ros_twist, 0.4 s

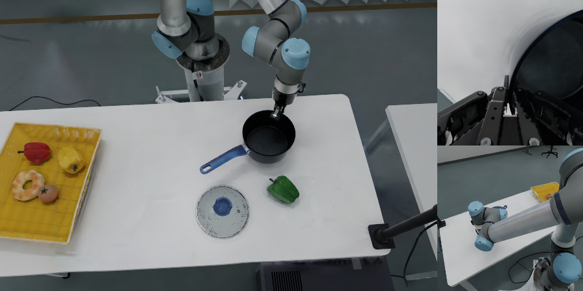R 234 439 89, 6 1 -100, 100 -2 6, 6. Camera 833 543 1022, -39 -22 -89, -46 89 -2

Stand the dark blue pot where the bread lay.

twist: {linear: {x: -0.070, y: 0.029, z: 0.000}, angular: {x: 0.00, y: 0.00, z: 0.00}}
gripper: {position: 0.000}
